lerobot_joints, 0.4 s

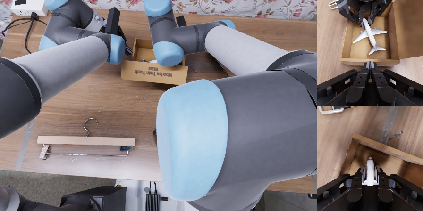R joints -169 -58 98 -131 -100 86, 597 -38 32, 4 -16 -99, -96 -27 0, 24. L joints -192 -61 106 -140 -123 80, 592 126 76, -2 -55 -84, -100 6 -1, 1. Camera 153 -4 748, 31 1 -95, 2 -100 0
{"right_j1.pos": -168.6, "right_j2.pos": -57.8, "right_j3.pos": 98.4, "right_j4.pos": -131.3, "right_j5.pos": -99.7, "right_j6.pos": 85.7, "right_grip.pos": 28, "left_j1.pos": -191.8, "left_j2.pos": -61.4, "left_j3.pos": 105.8, "left_j4.pos": -140.4, "left_j5.pos": -122.6, "left_j6.pos": 79.8, "left_grip.pos": 1}

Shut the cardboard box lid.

{"right_j1.pos": -168.6, "right_j2.pos": -60.3, "right_j3.pos": 97.2, "right_j4.pos": -127.5, "right_j5.pos": -99.7, "right_j6.pos": 85.7, "right_grip.pos": 28, "left_j1.pos": -191.9, "left_j2.pos": -61.3, "left_j3.pos": 105.9, "left_j4.pos": -140.3, "left_j5.pos": -122.4, "left_j6.pos": 79.8, "left_grip.pos": 0}
